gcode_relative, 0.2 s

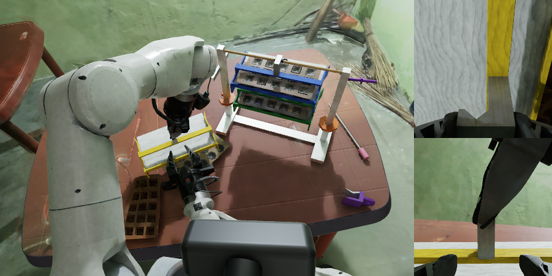R 408 209 145, 90 43 -3, 43 -90 0, 43. L 466 237 176, -18 38 -91, -91 -43 0, 33. Camera -4 -11 851, 54 17 -82, 9 -99 -14

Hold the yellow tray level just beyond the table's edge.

T1 G91 G1 X8.1 Y4.2 Z-1.3 A0.1 B0.1 C-0.1 S44.5
T2 G91 G1 X0.0 Y0.0 Z0.0 A0.0 B0.0 C0.0 S0.0
